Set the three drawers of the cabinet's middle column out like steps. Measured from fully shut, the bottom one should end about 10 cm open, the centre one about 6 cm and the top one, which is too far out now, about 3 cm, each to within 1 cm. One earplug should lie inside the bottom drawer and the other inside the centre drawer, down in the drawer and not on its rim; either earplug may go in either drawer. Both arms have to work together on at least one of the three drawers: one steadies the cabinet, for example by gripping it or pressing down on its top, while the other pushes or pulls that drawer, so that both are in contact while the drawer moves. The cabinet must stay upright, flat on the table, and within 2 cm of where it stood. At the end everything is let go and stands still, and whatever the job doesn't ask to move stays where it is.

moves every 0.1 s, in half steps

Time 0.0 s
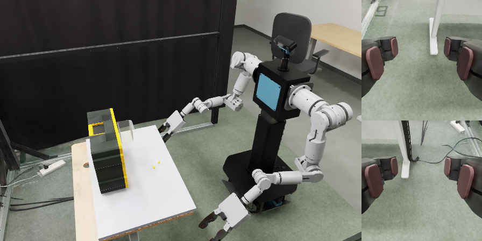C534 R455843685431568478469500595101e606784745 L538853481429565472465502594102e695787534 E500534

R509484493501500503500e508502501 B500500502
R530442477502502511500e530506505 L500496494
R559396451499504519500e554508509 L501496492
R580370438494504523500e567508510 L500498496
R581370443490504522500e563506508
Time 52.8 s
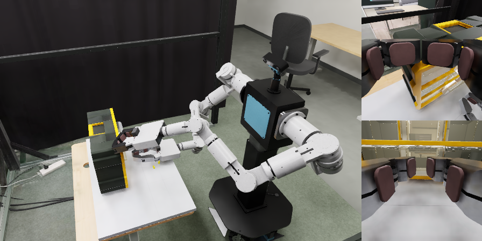C534 R429779565406495467467502594030e531761680 L416714518409537518520502598000e572720458 E500534

R481502493
R485502495500500500508
R484502496500500500505
R485500495
R487498495
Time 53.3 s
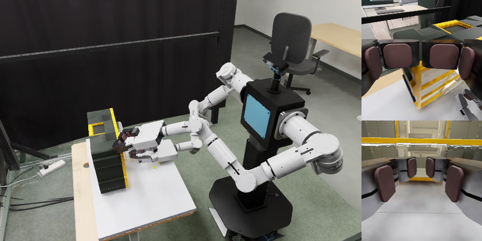C534 R425779563406495467467501594031e530760679 L416714518409537518520502598000e572720458 E500534

R489500496500500500505
R489500496500500500505
R489500496
R491500497
R492500497
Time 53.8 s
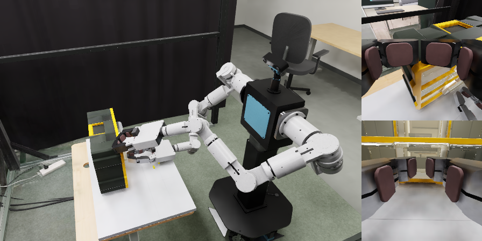C534 R422779562406495467467501594032e529759677 L416714518409537518520502598000e572720458 E500534

R494500498498500499508
R494500498500500500506
R494500498
R494500498
R494500498
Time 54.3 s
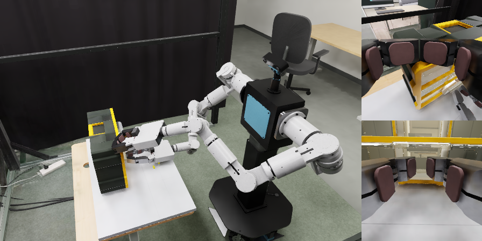C534 R421779562406495467467502594035e528759677 L416714518409537518520502598000e572720458 E500534

R494498498498500499506
R496500499
R496500499
R494500498
R496500499500500500507
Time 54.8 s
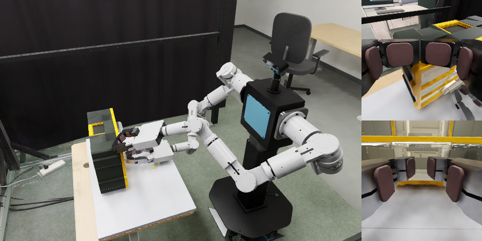C534 R420779561406496467467502594036e528759676 L416714518409537518520502598000e572720458 E500534

R496500499500500500506
R496500499
R496500499
R494500498
R496500499500500500508
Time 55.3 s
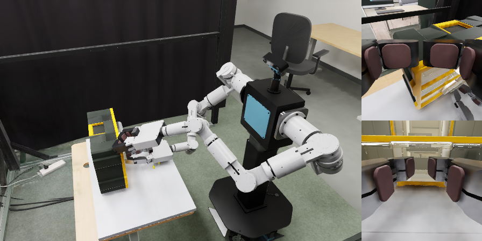C534 R419779561406496467467502594038e528759676 L416714518409537518520502598000e572720458 E500534

hold
hold
hold
R498500499500500500505
R500500500500500500507
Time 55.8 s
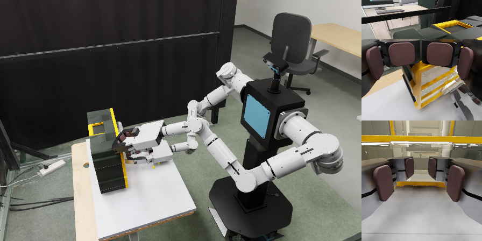C534 R418779561406496467467502594038e527758676 L416714518409537518520502598000e572720458 E500534

hold
hold
hold
R498500499500500500507
hold
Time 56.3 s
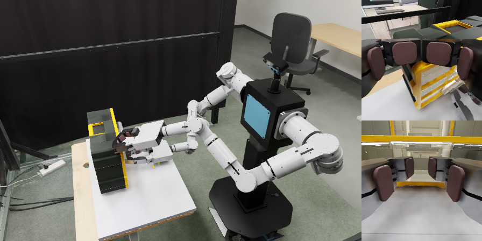C534 R418779561406496467467502594037e527758676 L416714518409537518520502598000e572720458 E500534

hold
hold
R500500500500500500505
R500500500500500500507
hold
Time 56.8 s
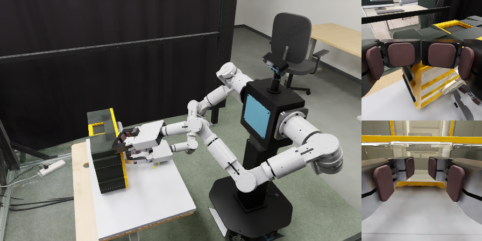C534 R418779561406496467467502594035e527758676 L416714518409537518520502598000e572720458 E500534

hold
hold
R500500500500500500508
hold
hold
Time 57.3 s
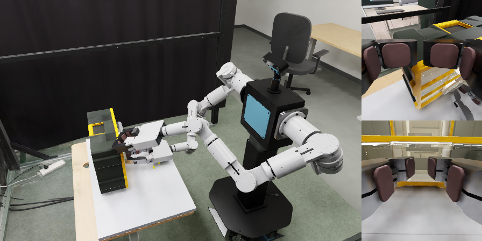C534 R418779561406496467467502594033e527758676 L416714518409537518520502598000e572720458 E500534

hold
R500500500500500500505
R500502500500500500507
hold
hold
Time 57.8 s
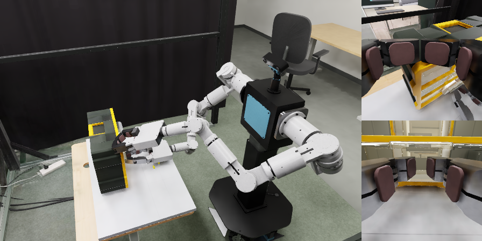C534 R418779561406496467467502594030e527758676 L416714518409537518520502598000e572720458 E500534

hold
R500500500500500500508
hold
hold
hold
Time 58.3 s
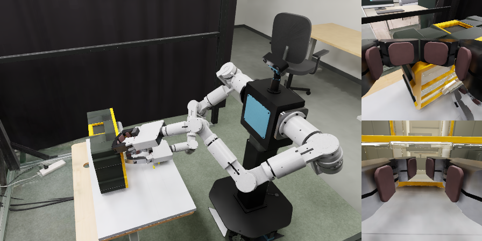C534 R418779561406496467467502594029e527758676 L416714518409537518520502598000e572720458 E500534

R500500500500500500505
R500500500500500500507
hold
hold
hold
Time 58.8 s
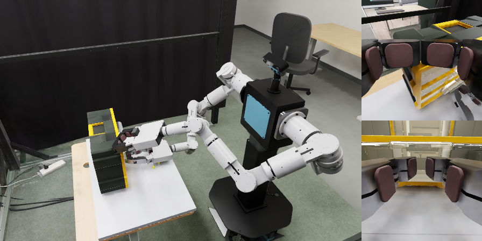C534 R418779561406496467467502594031e527758676 L416714518409537518520502598000e572720458 E500534

R500500500500500500507
R500500500500500500507
hold
hold
R500500500500500500505
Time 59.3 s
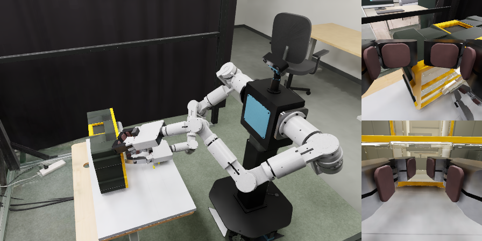C534 R418779561406496467467502594035e527758676 L416714518409537518520502598000e572720458 E500534

R500500500500500500506
hold
hold
hold
R500502500500500500507
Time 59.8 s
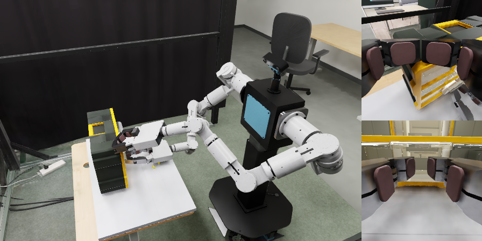C534 R418779561406496467467502594036e527758676 L416714518409537518520502598000e572720458 E500534

R500502500500500500506
hold
hold
hold
R500500500500500500508
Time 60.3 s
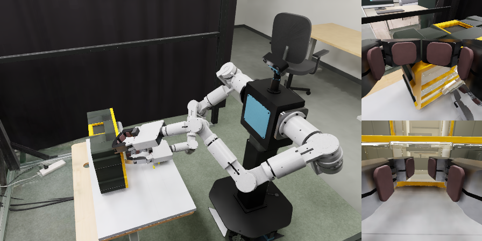C534 R418779561406496467467502594038e527758676 L416714518409537518520502598000e572720458 E500534

hold
hold
hold
R500500500500500500505
R500500500500500500506
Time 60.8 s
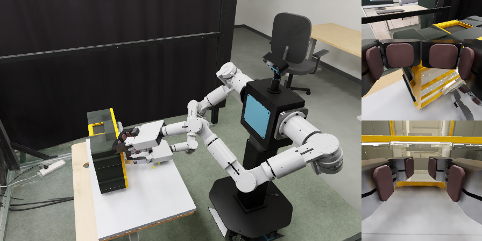C534 R418779561406496467467502594039e527758676 L416714518409537518520502598000e572720458 E500534

hold
hold
hold
R500500500500500500508
R500500500500500500506
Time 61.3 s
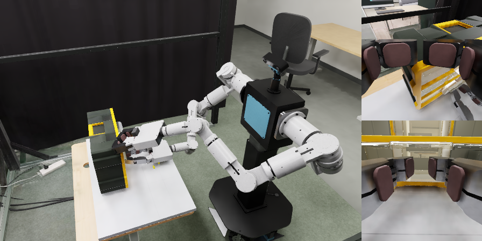C534 R418779561406496467467502594038e527758676 L416714518409537518520502598000e572720458 E500534

hold
hold
hold
R500500500500500500507
hold
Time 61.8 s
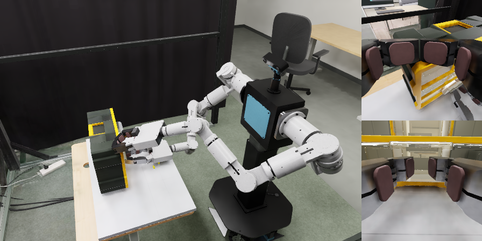C534 R418779561406496467467502594036e527758676 L416714518409537518520502598000e572720458 E500534

hold
hold
R500502500500500500507
R500500500500500500506
hold
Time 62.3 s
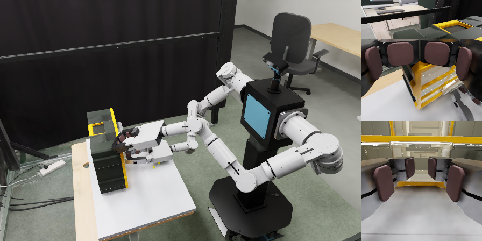C534 R418779561406496467467502594034e527758676 L416714518409537518520502598000e572720458 E500534

hold
hold
R500502500500500500507
hold
hold
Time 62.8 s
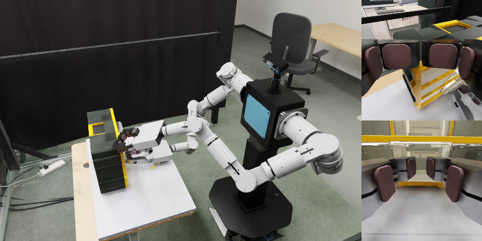C534 R418779561406496467467502594029e527758676 L416714518409537518520502598000e572720458 E500534

hold
R500500500500500500509
R499490502
R497482501 L500502500
R497482501
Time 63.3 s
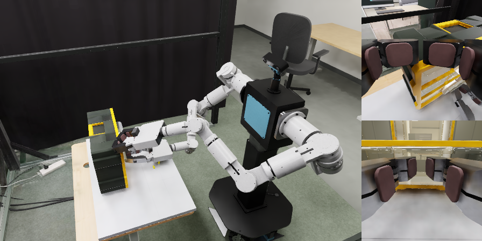C534 R418777560406496467466503594032e527758676 L416714518409537518520502598000e572720458 E500534

R499484502500500500507
R511490504500500500506
R523498508
R515500505
R514500507
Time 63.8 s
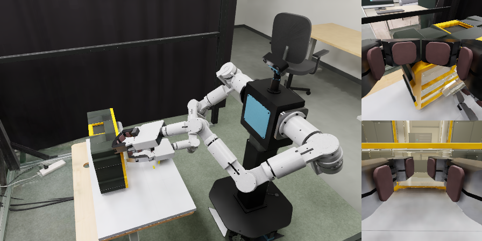C534 R422776561406497466466503594036e528758678 L416714518409537518520502598000e572720457 E500534

R524500509
R526500509
R524500509
R524502509
R523502508
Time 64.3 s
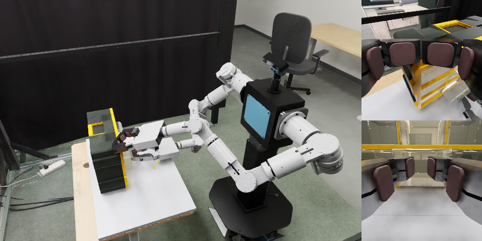C534 R428776564406496466466503594035e530760681 L416714518409537518520502598000e572720457 E500534

R515502505
R513500505
R515498505
R515500505
R513500505
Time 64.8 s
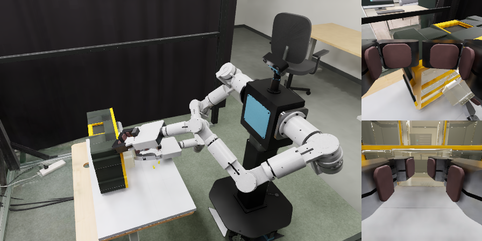C534 R432776565406496466466503594035e531761682 L416714518409537518520502598000e572720457 E500534

R513500505
R511500504
R509500503
R509500505
R508500503
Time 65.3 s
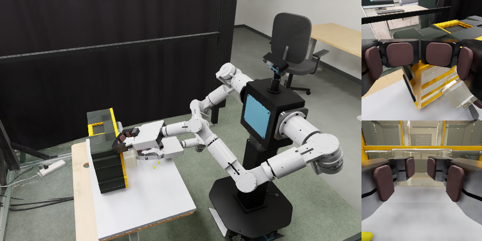C534 R435776566406496466466503594035e532761683 L416714518409537518520502598000e572720457 E500534

R508500503
R506500502
R506500502
R506500502
R506500502
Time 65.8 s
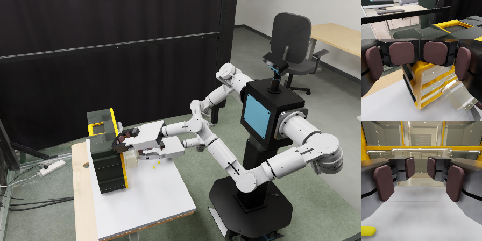C534 R437776567406496466466503594035e532762684 L416714518409537518520502598000e572720457 E500534

R506500502
R504498501
R504498501
R506500502
R504500501
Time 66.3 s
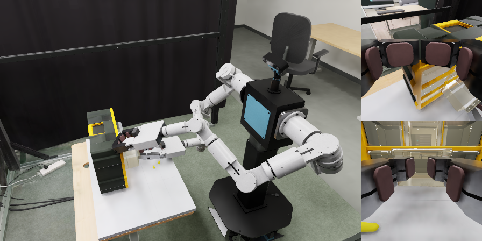C534 R438776567406496466466503594036e533762684 L416714518409537518520502598000e572720457 E500534

R504500501
R506500502
R506500502
R504500501
hold
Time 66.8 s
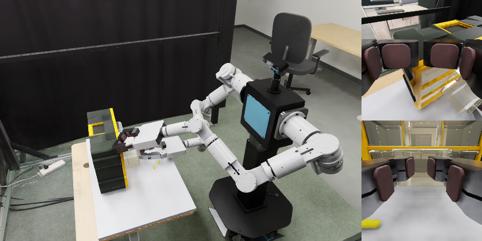C534 R439776567406496466466503594036e533762684 L416714518409537518520502598000e572720457 E500534

hold
hold
hold
hold
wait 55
R500512500500500500507
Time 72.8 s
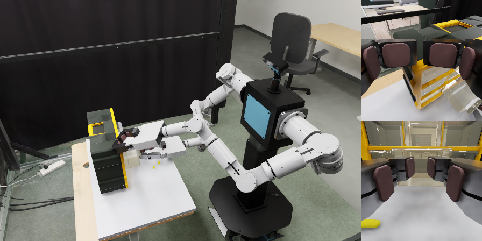C534 R439776567406496466466503594037e533763684 L416714518409537518520502598000e572720457 E500534

R499522502500500500507
R500520500
R509512503500500500505
R517506506500500500506
R517502506500500500505
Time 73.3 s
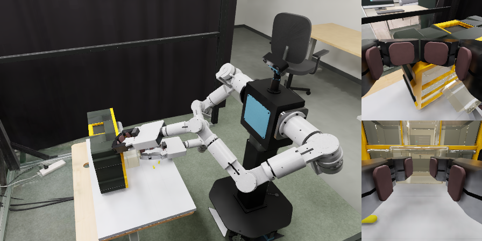C534 R440777569406495467467503594043e534763685 L416714518409537518520502598000e572720457 E500534

R515502505
R513504505
R509504503
R514494503500500500505
R517484506500500500505
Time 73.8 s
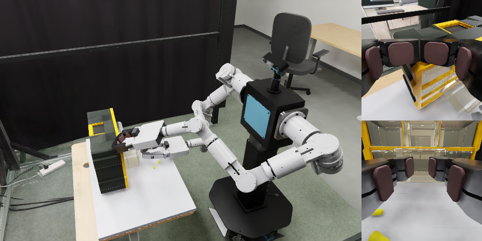C534 R444776570406495467467502594041e536764686 L416714518409537518520502598000e572720457 E500534

R519482505499498497505
R519484507
R511490506
R504498501
hold
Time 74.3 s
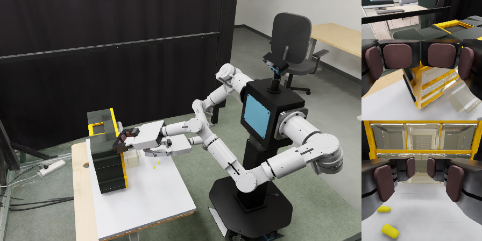C534 R448774571406496466466503594038e536764688 L416714518409537518520502598000e572720457 E500534

R500500500500500500508
hold
hold
hold
hold
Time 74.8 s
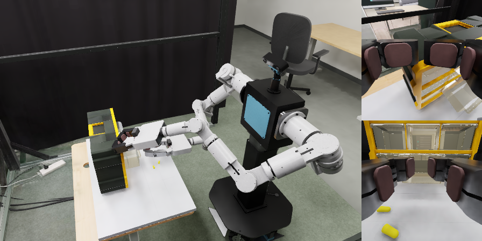C534 R448774571406496466466503594038e536764688 L416714518409537518520502598000e572720457 E500534

R500500500500500500506
R500502500500500500505
hold
hold
hold
